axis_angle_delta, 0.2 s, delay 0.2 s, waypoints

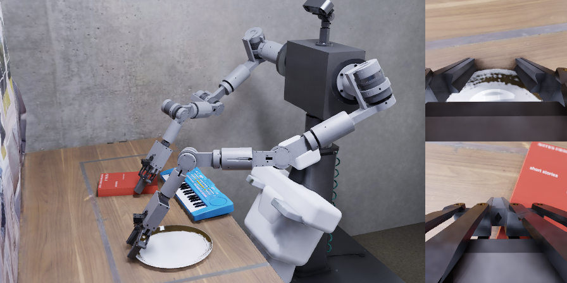R 699 -81 34, 58 10 -81, 16 -99 0, 0. L 813 315 17, 54 -9 -84, -15 -99 0, 67. Camera 1032 1670 878, -33 -88 -34, -94 35 0

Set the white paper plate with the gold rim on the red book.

right position: -1.3 -4.3 -0.2; rotation: -0.36 0.67 -0.64 1.4
left position: -5.4 0.9 -0.2; rotation: 0.13 0.99 -0.02 4.4; gripper: 6.8
